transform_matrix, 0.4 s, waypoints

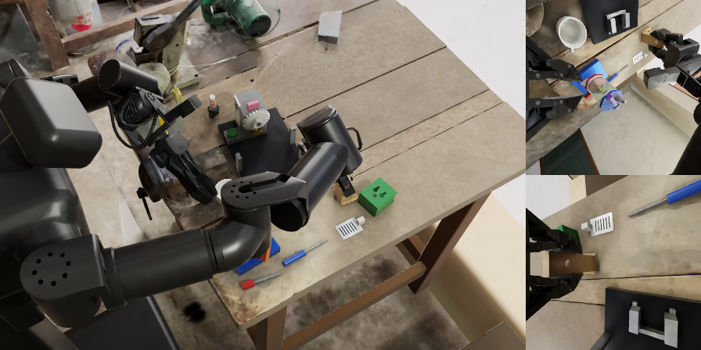R 640 -113 55, 34 -4 -94, 10 100 0, 35. L 317 -22 140, 27 -79 -55, -59 -58 55, 26. Camera 103 -640 1211, 27 47 -84, 87 -49 0
right matrix: -0.934 0.095 0.345 0.640 0.088 0.995 -0.038 -0.113 -0.347 -0.005 -0.938 0.055; gripper: 0.035
left matrix: 0.760 -0.594 0.266 0.317 -0.179 -0.584 -0.792 -0.022 0.625 0.554 -0.550 0.140; gripper: 0.026

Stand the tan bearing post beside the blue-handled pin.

right matrix: -0.934 0.097 0.344 0.640 0.089 0.995 -0.038 -0.113 -0.346 -0.005 -0.938 0.055; gripper: 0.000
left gripper: 0.027
